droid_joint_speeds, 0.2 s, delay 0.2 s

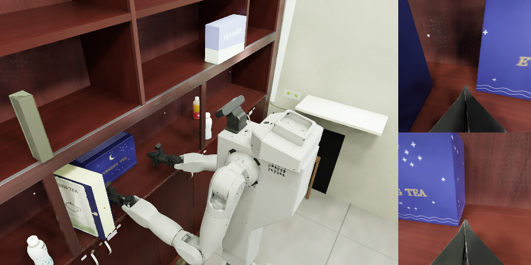R joints -23 -21 43 90 -32 -6 -29, 726 -24 85, 98 19 -5, 19 -98 0, 0. L joints 6 14 2 -93 15 13 -13, 712 385 78, 97 24 -8, 24 -97 0, 0. Torso joints -205. Base. Camera -432 999 1292, 49 -67 -56, -81 -59 0

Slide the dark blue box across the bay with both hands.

[-0.23, 0.15, 0.01, -0.46, -0.02, 0.04, 0.13, 1.00, 0.32, 0.00, -0.05, 0.43, -0.01, -0.07, 0.03, 1.00, 0.000, 0.000, 0.000, 0.00]
